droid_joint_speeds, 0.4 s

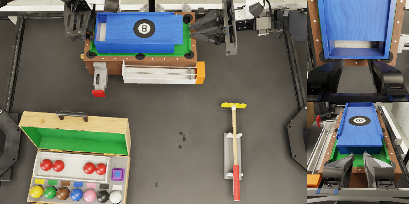R joints -58 8 40 -74 -58 41, 262 -106 163, 2 98 -21, 100 -2 0, 16. L joints 43 7 7 -6 69 46, 269 155 155, 0 -17 -99, -100 1 0, 39. Camera -144 -2 782, 33 0 -95, -1 -100 -1

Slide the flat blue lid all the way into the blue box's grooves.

[0.05, 0.03, -0.04, 0.03, 0.04, 0.00, 0.73, 0.00, 0.00, 0.00, 0.00, 0.00, 0.00, 0.39]
